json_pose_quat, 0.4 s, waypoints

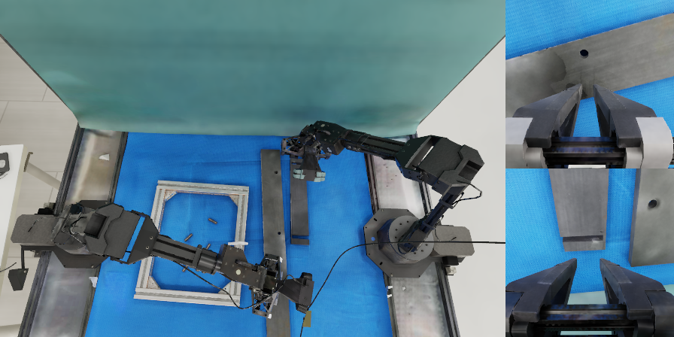R 267 -176 58, 8 8 -99, 3 100 8, 23. L -139 -87 48, -7 -22 -97, -98 21 2, 10. Camera -166 -27 971, 39 0 -92, 3 -100 1
{"right": {"position": [0.267, -0.176, 0.058], "rotation": [0.041, 0.016, 0.998, 0.041], "gripper": 0.023}, "left": {"position": [-0.139, -0.087, 0.048], "rotation": [0.097, 0.625, -0.772, 0.064], "gripper": 0.010}}

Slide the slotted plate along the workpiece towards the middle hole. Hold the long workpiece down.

{"right": {"position": [0.288, -0.174, 0.050], "rotation": [0.020, -0.005, 1.000, 0.018]}, "left": {"position": [-0.145, -0.097, 0.049], "rotation": [0.091, 0.615, -0.780, 0.062], "gripper": 0.009}}
